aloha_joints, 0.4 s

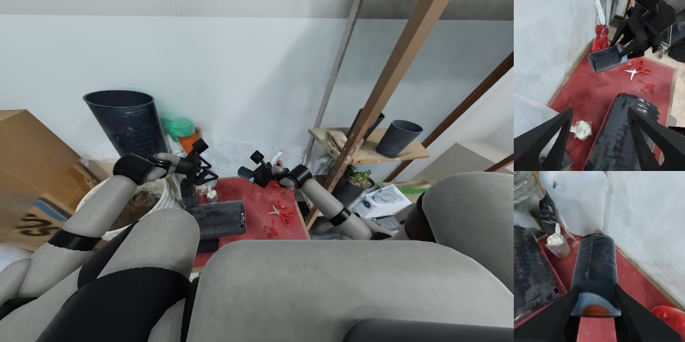R joints -4 21 -35 -120 2 47 -26, 508 77 196, 42 70 -57, 85 -52 -1, 33. L joints 25 64 39 -140 37 43 -57, 453 234 280, 39 -64 -66, -84 -55 3, 70. Torso joints 704. Base. Camera 63 60 690, 69 0 -72, 0 -100 1
[0.444, 1.119, 0.677, -2.450, 0.653, 0.755, -1.002, 0.77, -0.070, 0.374, -0.604, -2.089, 0.043, 0.823, -0.447, 0.37, 0.704, 0.000, 0.000, 0.000]

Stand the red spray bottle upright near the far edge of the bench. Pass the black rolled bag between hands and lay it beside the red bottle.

[0.448, 1.092, 0.657, -2.503, 0.656, 0.902, -0.836, 0.78, 0.012, 0.284, -0.581, -1.992, -0.002, 0.778, -0.314, 0.31, 0.704, 0.000, 0.000, 0.000]
